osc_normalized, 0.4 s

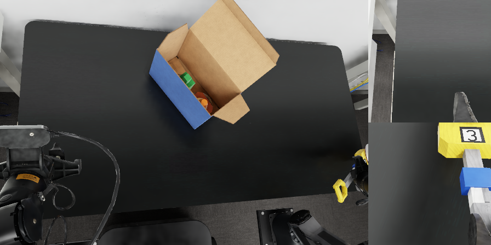R 126 -550 133, 24 -47 -85, -96 -26 -13, 15. L 259 317 268, 56 -3 -83, -6 -100 0, 35. Camera 163 197 850, 22 -27 -94, -12 -96 25

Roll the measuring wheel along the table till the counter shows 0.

[0.002, -0.043, 0.276, 0.156, -0.448, -0.507, 1.00, 0.000, 0.000, 0.000, 0.000, 0.000, 0.000, 0.28]
